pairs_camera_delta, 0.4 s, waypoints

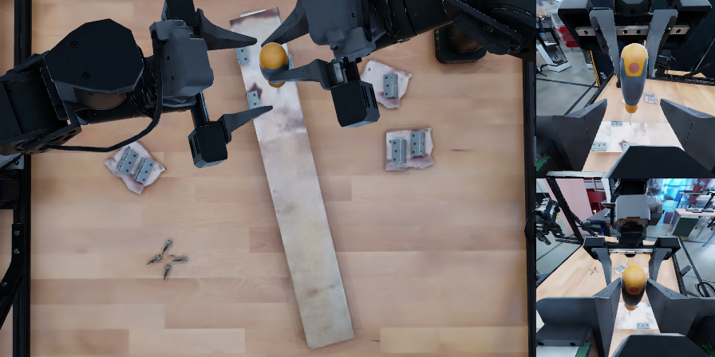R 9 -130 477, -84 21 49, -23 -97 2, 31. L -17 -122 517, 91 -20 35, 22 97 -2, 77. Camera 750, 0 -2 -100

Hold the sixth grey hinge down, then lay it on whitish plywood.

R: position x=+0 y=+0 z=+0 grip=-13 | L: position x=-15 y=+4 z=+98 rotation rx=+1.4 ry=-5.4 rz=+0.2 grip=+1
